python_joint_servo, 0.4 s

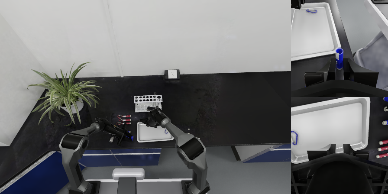R joints 32 112 -86 2 57 37, 365 -69 98, 19 13 -97, 10 98 15, 14. L joints -11 116 -61 -60 62 -52, 294 71 46, -16 -74 -65, -98 17 6, 12. Camera -56 -58 921, 63 2 -77, 0 -100 -3
right.servo_j([0.553, 1.955, -1.502, 0.037, 0.988, 0.641])
right.gripper.move(0.014)
left.servo_j([-0.191, 2.032, -1.067, -1.051, 1.074, -0.910])
left.gripper.move(0.012)

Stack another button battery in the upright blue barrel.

right.servo_j([0.420, 1.913, -1.377, -0.050, 0.901, 0.724])
right.gripper.move(0.015)
left.servo_j([-0.191, 2.032, -1.067, -1.051, 1.073, -0.910])
left.gripper.move(0.000)
